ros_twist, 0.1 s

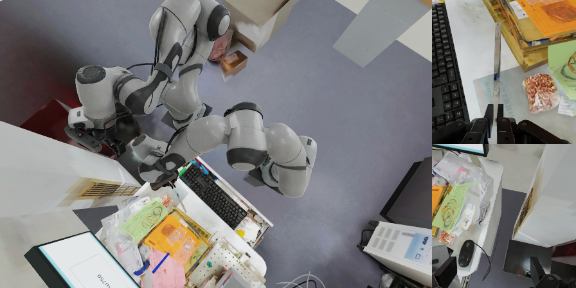R 349 -358 396, 48 -2 -88, 3 -100 4, 88. L 351 -135 72, 29 48 -83, 87 -49 1, 9. Camera 270 86 1169, -21 -13 -97, -53 85 0

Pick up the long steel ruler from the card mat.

right_twist: {linear: {x: 0.000, y: 0.000, z: 0.000}, angular: {x: 0.00, y: 0.00, z: 0.00}}
right_gripper: {position: 0.088}
left_twist: {linear: {x: -0.024, y: 0.148, z: 0.125}, angular: {x: 0.10, y: 0.06, z: -0.58}}
left_gripper: {position: 0.000}
